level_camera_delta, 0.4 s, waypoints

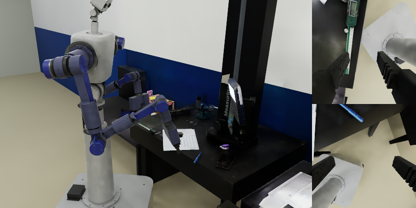R 105 724 1318, 30 95 7, 23 0 -97, 82. L -99 743 1785, 11 99 -10, -67 0 -75, 38. Base. Camera 845, 0 34 94, 100 0 0

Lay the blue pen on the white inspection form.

R500500500500500500500 L500500500500500500501 B501493523
